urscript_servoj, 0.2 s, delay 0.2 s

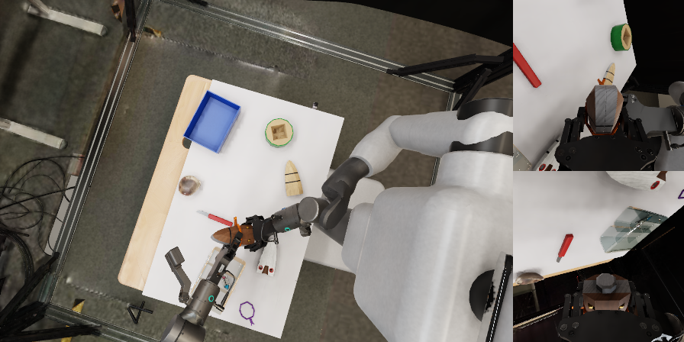R joints 0 15 -51 -119 -121 -39 46, 322 89 157, 55 52 -65, -37 85 37, 59. L joints -74 55 102 -86 -101 50 -36, 356 102 182, -19 -79 -59, -38 -49 78, 50. Camera 325 -62 927, 2 -6 -100, -97 -25 -1
servoj([0.0008, 0.2585, -0.8938, -2.0771, -2.1202, -0.6893, 0.8022]) # right
rq_move(49) # right
servoj([-1.2911, 0.9668, 1.7814, -1.5062, -1.7609, 0.8777, -0.6318]) # left
rq_move(79) # left

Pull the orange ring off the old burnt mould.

servoj([0.0008, 0.2585, -0.8925, -2.0774, -2.1188, -0.6905, 0.8019]) # right
rq_move(193) # right
servoj([-1.3656, 0.8801, 1.7660, -1.3318, -1.7046, 0.9668, -0.7633]) # left
rq_move(229) # left
